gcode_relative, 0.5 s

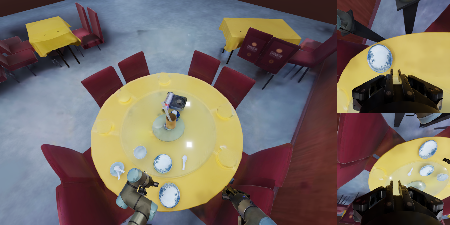R 369 -303 407, 46 1 -89, -1 100 0, 19. L 387 136 131, -6 -29 -95, 19 94 -30, 17. Camera 312 24 1224, 55 3 -83, 5 -100 0

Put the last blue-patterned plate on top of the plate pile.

T1 G91 G1 X0.0 Y0.0 Z0.0 A0.0 B0.0 C0.0 S19.7
T2 G91 G1 X116.4 Y38.2 Z-44.0 A-25.2 B4.0 C15.9 S17.6
